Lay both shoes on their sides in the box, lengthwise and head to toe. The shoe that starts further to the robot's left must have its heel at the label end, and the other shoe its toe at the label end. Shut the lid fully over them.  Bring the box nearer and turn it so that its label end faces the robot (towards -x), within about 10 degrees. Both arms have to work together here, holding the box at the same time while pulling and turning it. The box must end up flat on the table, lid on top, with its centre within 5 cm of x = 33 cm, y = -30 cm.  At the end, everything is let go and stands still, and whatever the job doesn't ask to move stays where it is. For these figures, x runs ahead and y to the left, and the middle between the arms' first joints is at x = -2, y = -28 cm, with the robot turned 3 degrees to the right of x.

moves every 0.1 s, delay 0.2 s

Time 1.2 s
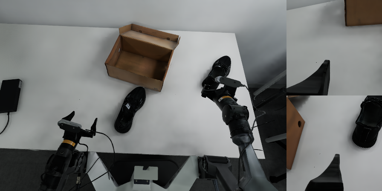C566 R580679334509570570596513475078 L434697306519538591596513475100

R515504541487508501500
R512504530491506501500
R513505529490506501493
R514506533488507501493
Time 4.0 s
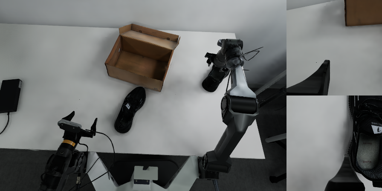C566 R595693372515596522584500445054 L434697306519538591596513475100

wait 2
R499515501499500500500
R499528501497500501500
R499530501497500501500
R498531501
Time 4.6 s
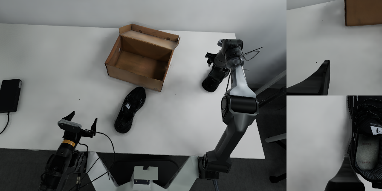C566 R595693372515596522583500445054 L434697306519538591596513475100

R498527501
R498523501
R497517501
R497515500
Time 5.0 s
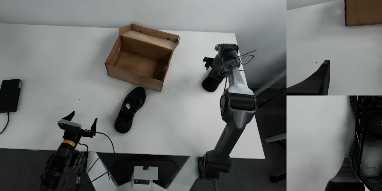C566 R595702372514597519583498445054 L434697306519538591596513475100

R497514500
R497514500
R497513500
R496513499
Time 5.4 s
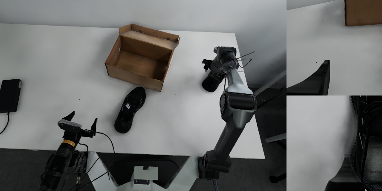C566 R596707372514597519583499444054 L434697306519538591596513475100

R496513499
R496512499
R496509500500499500460
R496506500500499500460
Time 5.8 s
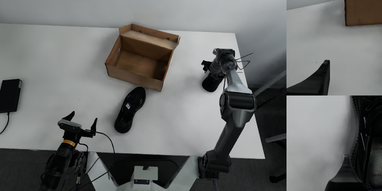C566 R596710372514597519583499444054 L434697306519538591596513475100

R496504500500499500460
R496504500500499500479
R497504499500500500494
R497503499500500500494
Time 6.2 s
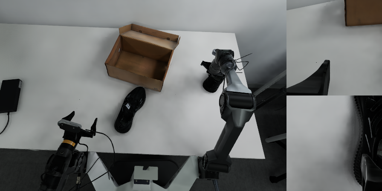C566 R595711372514597519583499444006 L434697306519538591596513475100

R497503499500500500494
R498503499
R498503499
R498503500
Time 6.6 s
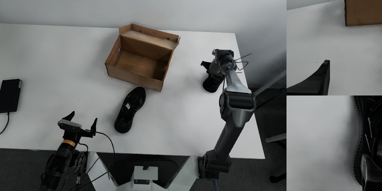C566 R595711372515597519583499444006 L434697306519538591596513475100

R499503500
R499503499
R499502500
R500502500
R499502500
R500502500
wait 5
R501490497499493496494
R503478495499487492494
R504478492498481488494
R506478490497478486494
R509477490498477485494
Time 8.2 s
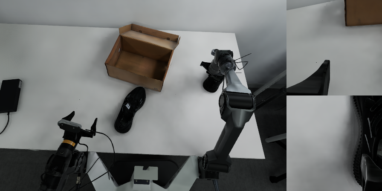C566 R595711372516597519586495450006 L434697306519538591596513475100

R510477491499477485494
R510477493501477485494
R509477494502477485494
R509477495503477485494
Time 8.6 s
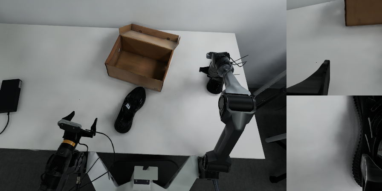C566 R597711368524595518594481473006 L434697306519538591596513475100

R509477497504477485494
R510478498504477484494
R511478499505477484494
R511479499506476484494
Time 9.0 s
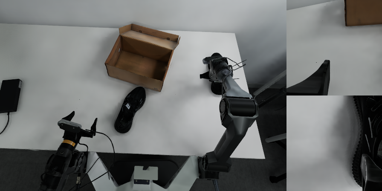C566 R598712364532592523595468497006 L434697306519538591596513475100

R510480499506476484494
R507482499506476485494
R505484498506476485494
R503488497505482485494
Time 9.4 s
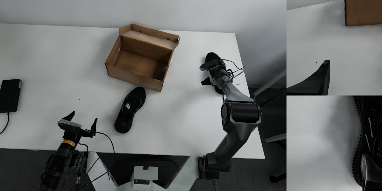C566 R601712362537587533587455520006 L434697306519538591596513475100

R503491498505488485494
R503494497504493487494
R502494496503495489494
R501495498503495490494
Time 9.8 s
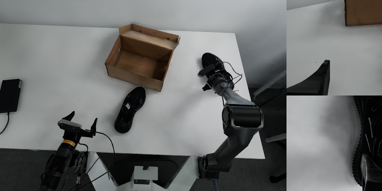C566 R602713360542580543576443532006 L434697306519538591596513475100

R499497499504496491494
R497498500504496491494
R496499501505496491494
R496499502504497492494
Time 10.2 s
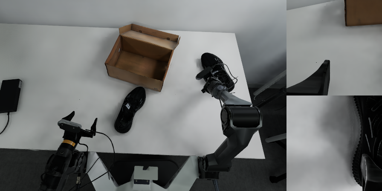C566 R601713360547574548570436531006 L434697306519538591596513475100

R497498502503497495514
R497497503502497497512
R498496503501498498509
R500492504
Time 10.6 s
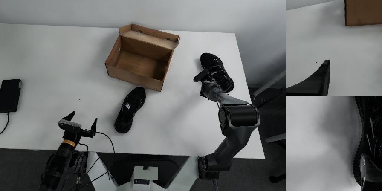C566 R600715359550570551565431532013 L434697306519538591596513475100

R502490504503500499500
R502489504503500499500
R502490503
R502490503
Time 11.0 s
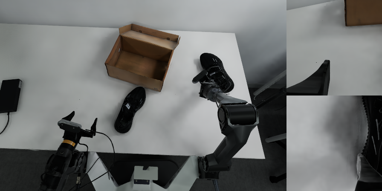C566 R599716359549571551564431534018 L434697306519538591596513475100

R502491503
R501492502
R501495502
R501497501
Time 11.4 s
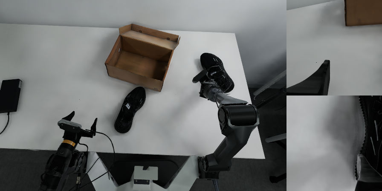C566 R599715360549570552564430533018 L434697306519538591596513475100

R501498501
R501498501
hold
hold
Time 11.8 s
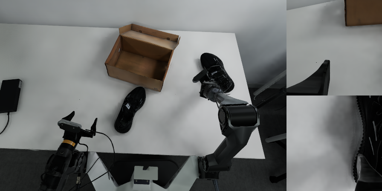C566 R599714360550569552563430533018 L434697306519538591596513475100

hold
R493507497
R486515493
R482523489
R479531486
R476528484497500500500
R474523481497500500500
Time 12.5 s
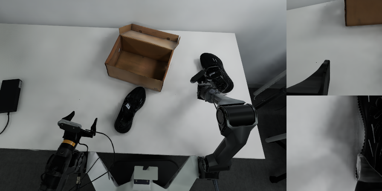C566 R596716360550567554563429530018 L434697306519538591596513475100

R474515479497501499500
R477510478497501499500
R477503477497502499500
R477497476498503499500
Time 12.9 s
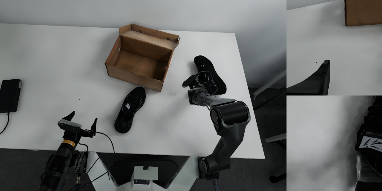C566 R587720357549568555563429532018 L434697306519538591596513475100

R478478479499503498500
R481464480499502498500
R492458480494504502509
R501457481490506506509
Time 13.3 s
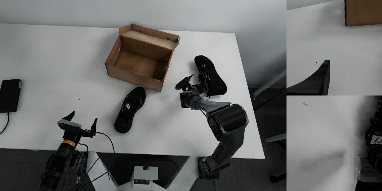C566 R577718352549568554563429531018 L434697306519538591596513475100

R510461485486504512519
R516465489485502516515
R517467495487499520523
R516468499489496522517
